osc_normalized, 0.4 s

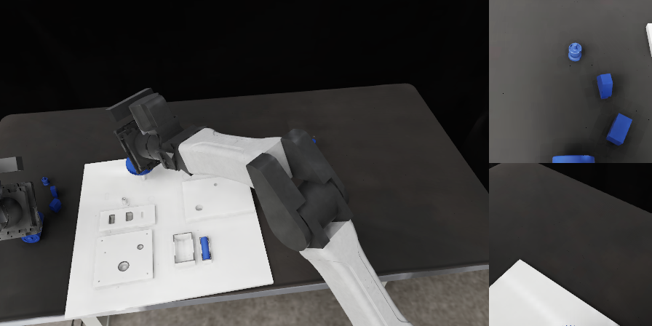R 507 151 83, 68 54 -50, 62 -78 0, 30. L 397 382 27, 71 4 -71, 5 -100 0, 30. Camera -117 0 707, 68 -9 -73, -14 -99 -1

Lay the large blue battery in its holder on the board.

[-0.002, -0.002, -0.051, 0.000, 0.000, 0.000, 1.00, 0.000, 0.000, 0.000, 0.000, 0.000, 0.000, 1.00]
